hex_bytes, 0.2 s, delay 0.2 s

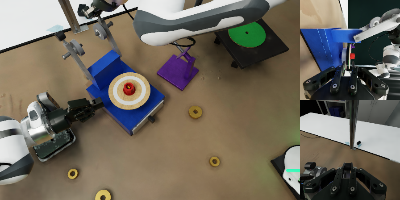R -171 474 537, -46 77 44, 69 0 72, 23. L -178 656 301, 89 0 45, 0 -100 0, 30. Camera 788, 0 90 43, 100 0 0

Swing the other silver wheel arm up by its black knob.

7E380780B7F87C8803716800800800800800800AB9
